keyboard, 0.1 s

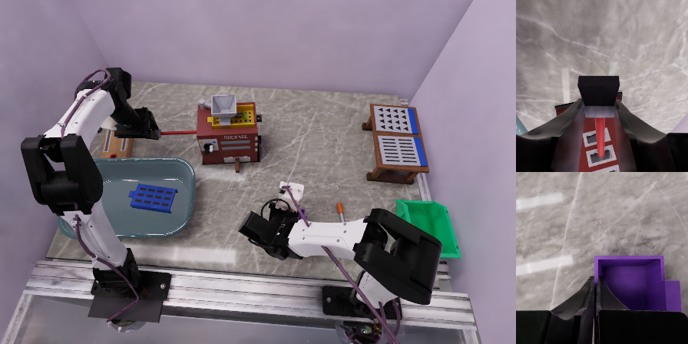R 85 815 323, 23 54 81, 96 -3 -26, 3. L -322 736 559, -2 97 26, -6 -26 96, 25. Camera 849, 1 87 50, 100 -1 0

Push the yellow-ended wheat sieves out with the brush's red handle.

R> x3 L> x25
